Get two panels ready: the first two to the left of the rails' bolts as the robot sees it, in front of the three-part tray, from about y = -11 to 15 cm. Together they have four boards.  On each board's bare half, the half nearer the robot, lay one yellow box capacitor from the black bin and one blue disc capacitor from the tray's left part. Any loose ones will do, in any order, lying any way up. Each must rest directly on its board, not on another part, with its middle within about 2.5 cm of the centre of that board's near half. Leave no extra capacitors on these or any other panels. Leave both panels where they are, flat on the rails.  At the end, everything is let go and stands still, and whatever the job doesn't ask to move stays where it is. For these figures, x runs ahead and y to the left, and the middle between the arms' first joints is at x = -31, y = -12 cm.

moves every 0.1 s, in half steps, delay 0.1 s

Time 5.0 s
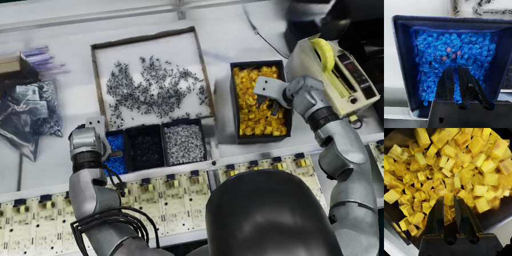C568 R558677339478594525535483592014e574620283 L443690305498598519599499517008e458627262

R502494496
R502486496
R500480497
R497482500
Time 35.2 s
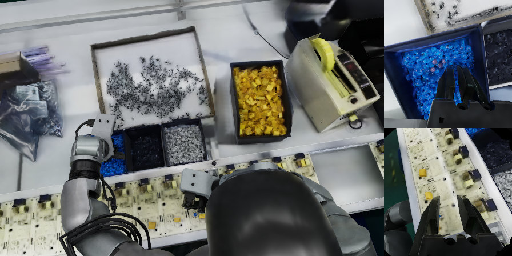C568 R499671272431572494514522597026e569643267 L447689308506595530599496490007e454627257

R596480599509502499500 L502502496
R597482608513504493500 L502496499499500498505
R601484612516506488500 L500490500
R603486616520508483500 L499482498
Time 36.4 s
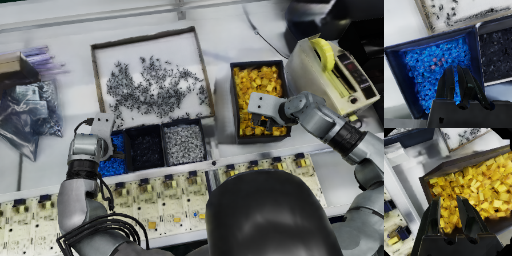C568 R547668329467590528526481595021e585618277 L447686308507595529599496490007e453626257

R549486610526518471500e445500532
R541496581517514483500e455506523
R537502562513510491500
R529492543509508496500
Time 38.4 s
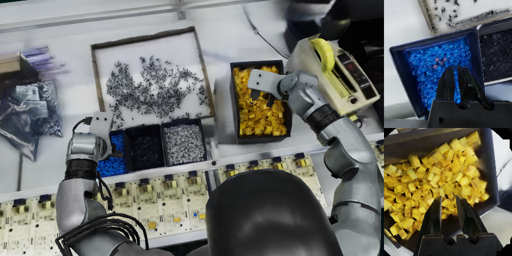C568 R554670345481590540530466589021e575619283 L447684308506595529599497490007e453624256

R500552497 L544446458496536488500
R502544496 L567458435494556482500
R503534498 L583478416490566480500
R502522496 L596488401490566480500
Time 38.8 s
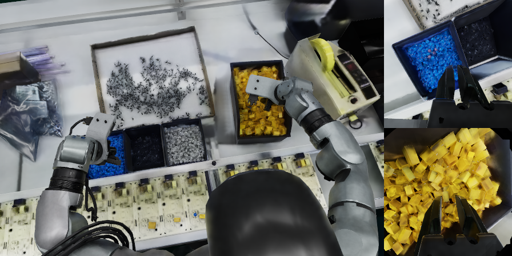C568 R554676346480589540530466589021e572622283 L452675300517595525595491470007e448618249

R503516493 L606490394493564480500
R501512494 L610490389494550482500
R500510493 L608484393499536486500
R501510494499500498479 L604486398500518490500
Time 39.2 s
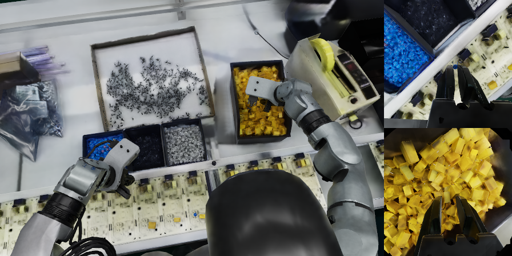C568 R554678346480589541530466589021e572622283 L467674280531594512579482442007e444612238

R500510493499500498479 L600490403501506494500e501462460
R502508496499500498492 L591500417501498494500e501480474
R501508494497500500492 L580508430502494496500
R504506495497500500492 L557520459505494496500
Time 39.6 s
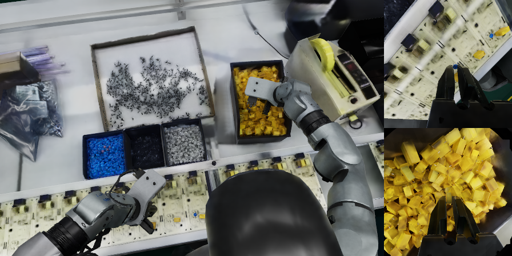C568 R554678346480589541530466589008e572623283 L483673263532594511577481439007e444607231

R501506494 L542532470
R501500494 L525536480
R502492496 L511532487
R500484497 L502522489
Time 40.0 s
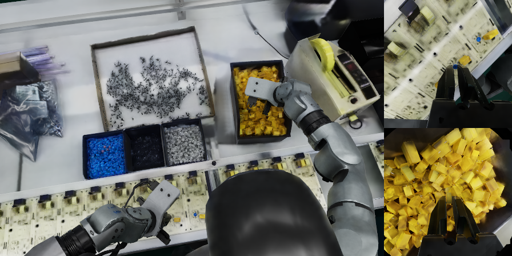C568 R554678345481590540529466589008e572622283 L489678260534593514578480440007e443612231

R500476500 L499514491
R497478502 L499508491
R495484504 L500506490
R493486507 L502506489
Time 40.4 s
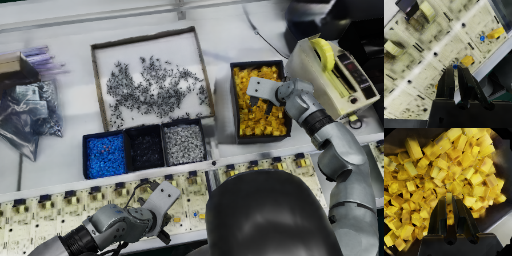C568 R555677344482590539529467590008e573622283 L488679260533593514578481440007e443614231

R496486508 L502506489
R496488508 L503504493
R496488508 L504502495
R495490506 L502500496
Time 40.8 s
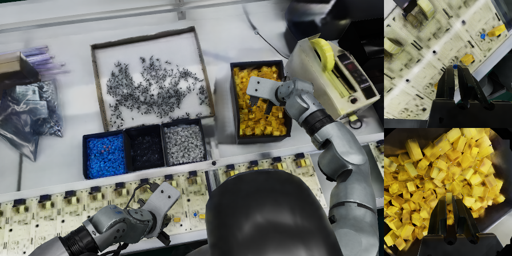C568 R555676344482590539530467590008e574622283 L488679259533594513578481440007e443614231

R495492504
R498494504
R498498501
hold
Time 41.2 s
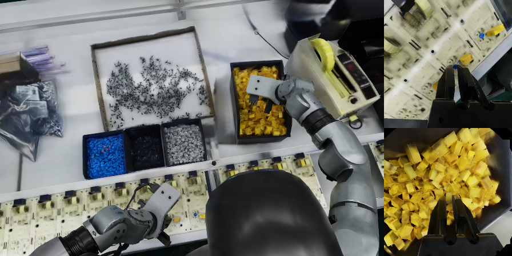C568 R554675345481590540529466589008e574621283 L489679259533593512578480440007e443614231

hold
hold
R499482496 L500500500500500500514
R498464494 L500500500500500500509
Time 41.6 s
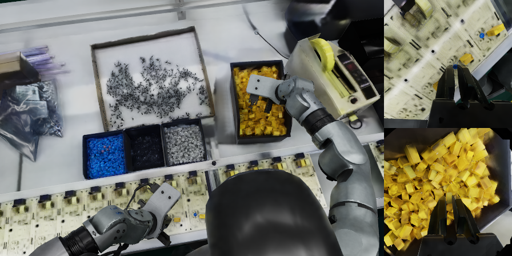C568 R554675345481590540529466589008e575621283 L489679259533594512578480440009e443614231

R488456457495496506493 L500500500500500500505
R478458422492492513493
R466476381486486522493 L497488500
R444490360483478534493 L494474499
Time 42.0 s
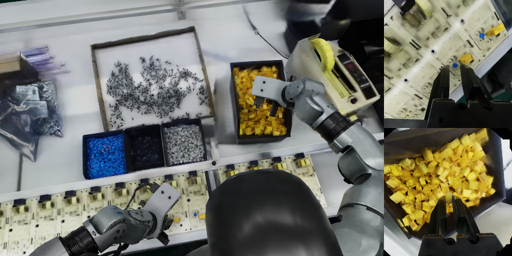C568 R554668334475590536528472592008e584619278 L488679259533594512578481440017e443612231

R412494361485472541493 L477460516
R399490373486474539493 L463456531499498498500
R379488390488474538493 L433468565502484503500
R378492398487476534493e480556490 L415482588504472505500
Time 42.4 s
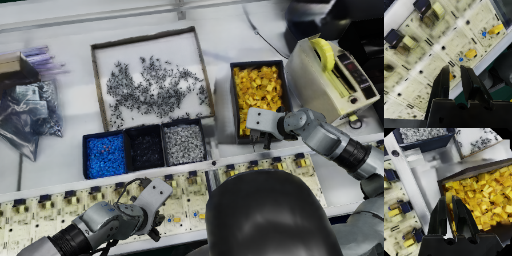C568 R540668313453586523520485597008e591622271 L483673262531594512578482440017e444606231

R373496402488474531493e462564498 L398498601504458509500
R380496409491476526493 L387504606503452515500
R385498412495476521493 L382508602503442518500
R384506404494472516493 L380510596501434519500
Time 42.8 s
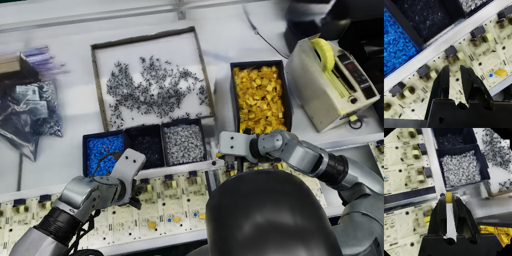C568 R517667296435575507505495600008e584632271 L468672280524594522590486459017e444611234

R381506403497470512493 L385512583498428518500
R381508403497470510493 L394510579500426517500
R383510402496470505493 L407512567499426513493
R388514406497470502493 L412512563501426512493
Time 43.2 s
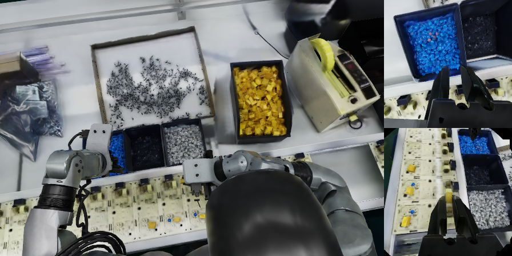C568 R494666279428569493487496599008e569639273 L449674297503595530600497499015e446619244

R389514407498470501493 L426520555500432510500
R395518413499472498493 L432526549501438509500
R403520420497474500493 L454536528500460507500
R416526435498480497493 L465538513499480508500
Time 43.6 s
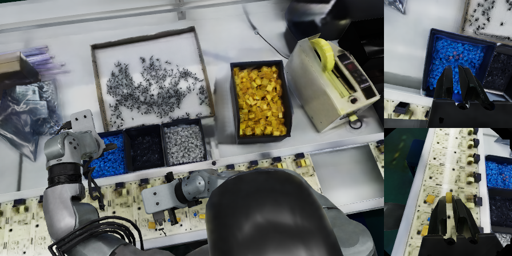C568 R472668262430568478468497595008e548639272 L437680307487595528592501539010e451623255

R439536453498488497493 L482522506501494504500
R449536460497494500493 L493506507
R469538478e474510467 L496494508
R479528481 L497494507
